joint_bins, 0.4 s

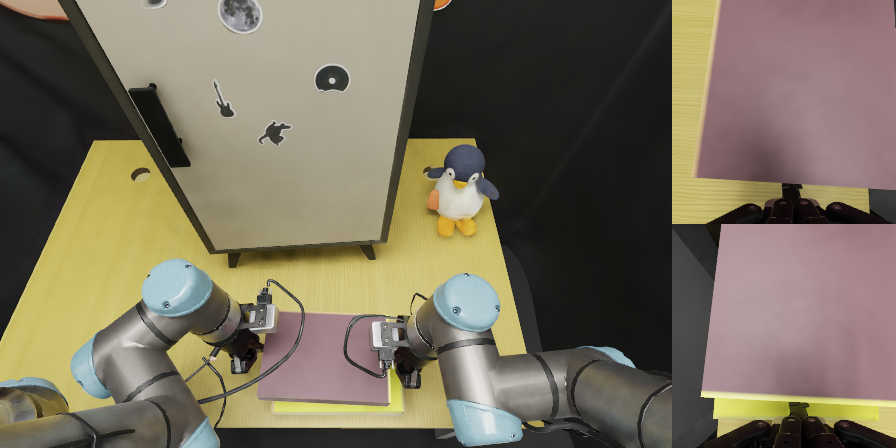R joints 96 -90 153 -154 -80 95, 262 -110 127, -1 18 -98, 100 2 0, 0. L joints 41 -88 154 -164 -96 -141, 282 157 128, 0 -17 -98, -100 -3 1, 0. Camera 79 -6 902, 53 2 -85, 1 -100 -1

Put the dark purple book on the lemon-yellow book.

123 126 130 130 128 121 0 123 129 128 127 129 122 0
